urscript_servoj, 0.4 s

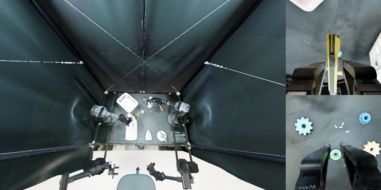R joints -30 6 20 10 41 -23, 188 -73 115, 8 39 -92, 98 -22 -1, 16. L joints -13 2 33 43 44 92, 18 73 107, 41 -40 -82, 70 71 0, 20. Camera -241 1 1259, 45 -1 -89, 1 -100 2
servoj([-0.5262, 0.1056, 0.3513, 0.1826, 0.7228, -0.3979]) # right
rq_move(191) # right
servoj([-0.2189, 0.0280, 0.5826, 0.7471, 0.7622, 1.6087]) # left
rq_move(174) # left

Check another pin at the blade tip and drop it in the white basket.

servoj([-0.6340, -0.0046, 0.5835, 0.2328, 0.6554, -0.5361]) # right
rq_move(189) # right
rq_move(255) # left
